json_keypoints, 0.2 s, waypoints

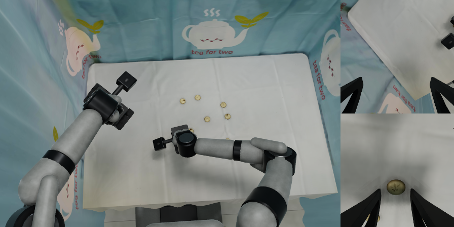R 357 -20 16, 0 0 -100, 98 19 0, 39. L 399 196 351, 29 2 -96, -63 -75 -20, 89. Camera 55 21 1258, 33 0 -94, -5 -100 -2
{"right": {"points": [356.9, -19.9, 135.6, 328.2, -26.0, 15.5, 386.3, -14.9, 15.6]}, "left": {"points": [364.6, 194.2, 466.4, 365.0, 155.0, 340.6, 433.2, 237.0, 362.4]}}

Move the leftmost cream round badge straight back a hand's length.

{"right": {"points": [356.2, -18.6, 131.5, 326.9, -24.3, 11.4, 385.8, -12.6, 11.5]}, "left": {"points": [364.4, 194.0, 466.3, 364.8, 154.8, 340.5, 433.0, 236.8, 362.2]}}
